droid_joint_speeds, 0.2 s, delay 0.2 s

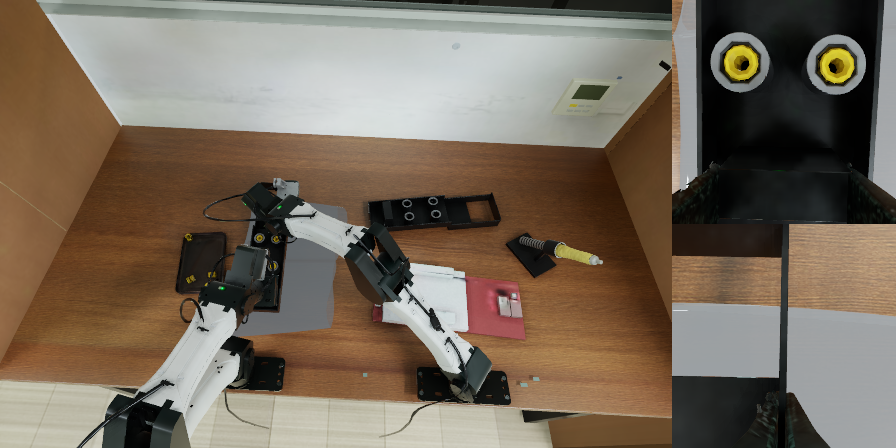R joints 54 150 129 -43 31 46, 419 182 45, 64 0 -77, 1 -100 1, 3. L joints -11 45 20 -38 -5 -10, 192 226 66, 48 -1 -88, 1 -100 1, 59. Camera -145 38 925, 52 1 -85, 5 -100 2

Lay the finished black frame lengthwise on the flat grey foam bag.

[0.00, 0.00, 0.01, 0.00, 0.00, 0.03, 1.00, 0.02, -0.04, -0.01, 0.00, 0.03, -0.01, 0.75]
